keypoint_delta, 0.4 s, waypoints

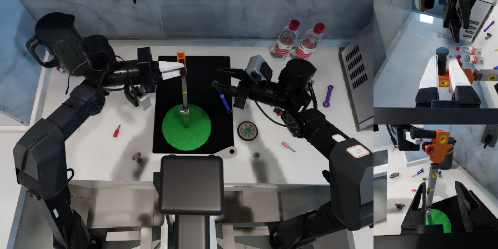R 79 568 318, -92 11 38, 38 3 92, 35. L -25 522 321, 99 0 11, 2 98 -21, 10. Camera 929, -1 95 32, 100 1 0

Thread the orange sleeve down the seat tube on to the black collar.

R500500500 L502500499500488499500508495
